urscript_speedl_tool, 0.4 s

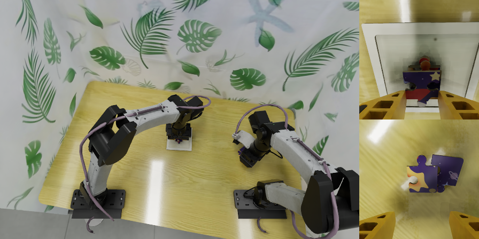R 299 804 253, 0 100 -2, 73 1 69, 49. L 5 811 340, 0 100 -1, 100 0 -5, 29. Camera 844, 1 88 47, 100 -1 0

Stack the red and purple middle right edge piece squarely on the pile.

speedl(in_tool([0.000, 0.000, 0.000, 0.00, 0.00, 0.00]), a=5) # right
rq_move(120) # right
speedl(in_tool([-0.001, 0.000, 0.000, 0.00, 0.00, 0.00]), a=5) # left
rq_move(192) # left
